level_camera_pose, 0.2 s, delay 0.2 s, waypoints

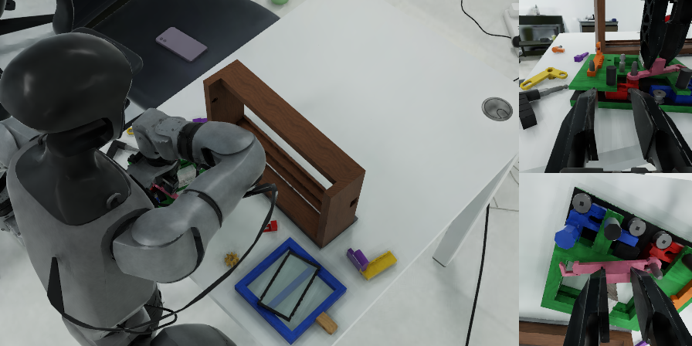R -170 1007 628, 1 100 1, -79 0 62, 20. L -261 1017 641, 84 -2 54, 54 0 -84, 28. Camera 1054, 0 84 55, 100 0 0
R457752407501600501421500562020 L435754410584498554554500416028

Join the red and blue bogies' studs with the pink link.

R456752406500600500434499575017 L435754410584498554554500416029
